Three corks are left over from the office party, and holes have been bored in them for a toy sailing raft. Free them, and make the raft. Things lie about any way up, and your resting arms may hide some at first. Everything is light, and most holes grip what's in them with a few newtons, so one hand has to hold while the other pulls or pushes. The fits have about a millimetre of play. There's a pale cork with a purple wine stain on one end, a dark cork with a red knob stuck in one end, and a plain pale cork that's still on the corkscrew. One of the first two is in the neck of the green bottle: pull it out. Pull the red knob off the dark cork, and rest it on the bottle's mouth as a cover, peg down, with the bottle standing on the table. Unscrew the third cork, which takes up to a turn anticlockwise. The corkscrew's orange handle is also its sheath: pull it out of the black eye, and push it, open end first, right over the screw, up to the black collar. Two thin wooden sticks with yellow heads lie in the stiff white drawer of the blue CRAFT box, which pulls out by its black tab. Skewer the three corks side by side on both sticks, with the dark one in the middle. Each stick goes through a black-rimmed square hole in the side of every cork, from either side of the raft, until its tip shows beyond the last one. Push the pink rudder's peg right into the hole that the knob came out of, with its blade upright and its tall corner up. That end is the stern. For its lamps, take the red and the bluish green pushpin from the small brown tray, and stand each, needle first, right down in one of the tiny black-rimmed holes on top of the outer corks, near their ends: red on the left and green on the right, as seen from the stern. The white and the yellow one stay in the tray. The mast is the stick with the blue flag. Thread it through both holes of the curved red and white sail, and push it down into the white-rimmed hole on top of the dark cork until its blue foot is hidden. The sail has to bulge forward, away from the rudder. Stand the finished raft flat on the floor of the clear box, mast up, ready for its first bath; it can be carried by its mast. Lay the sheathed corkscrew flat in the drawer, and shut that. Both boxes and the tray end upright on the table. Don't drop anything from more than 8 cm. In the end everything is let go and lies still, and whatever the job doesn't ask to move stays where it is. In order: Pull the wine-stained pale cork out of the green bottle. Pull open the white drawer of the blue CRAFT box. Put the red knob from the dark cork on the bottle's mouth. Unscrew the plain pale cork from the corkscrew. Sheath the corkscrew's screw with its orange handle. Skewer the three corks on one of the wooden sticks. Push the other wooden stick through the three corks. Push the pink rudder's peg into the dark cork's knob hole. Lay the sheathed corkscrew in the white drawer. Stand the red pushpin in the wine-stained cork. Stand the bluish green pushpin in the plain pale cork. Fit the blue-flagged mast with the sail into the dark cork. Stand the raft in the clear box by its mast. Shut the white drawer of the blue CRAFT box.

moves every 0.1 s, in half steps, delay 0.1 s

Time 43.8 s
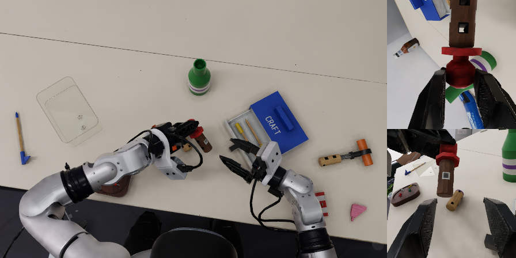C574 R520721300416510553553528580047e567711231 L502714313565554553433574507025e431689265

L522488509514510500490
L520488509512508498490
L519488507512508498490
L519486507512508498490
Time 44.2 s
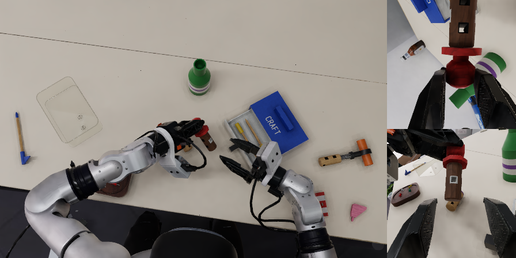C574 R520721300416510553553528580047e567711231 L505715314567552553433573514025e433690267

L513486506510506499490
L509486505506504499490
L505484503
L507484503
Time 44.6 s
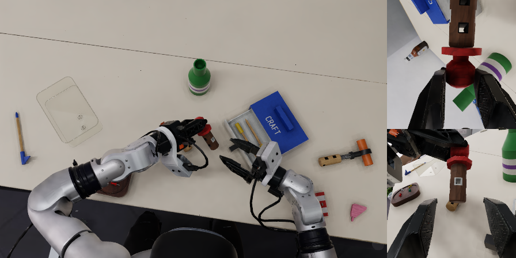C574 R520721300416510553553528580047e567711231 L507715315568550553433573517025e434690267

L506484501
L505484503
L504488501
L502490502
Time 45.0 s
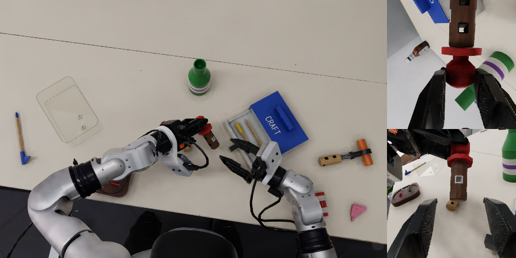C574 R520721300416510553553528580047e567711231 L507714315569550553433572518025e434690268

L502494502
L500496500
hold
hold
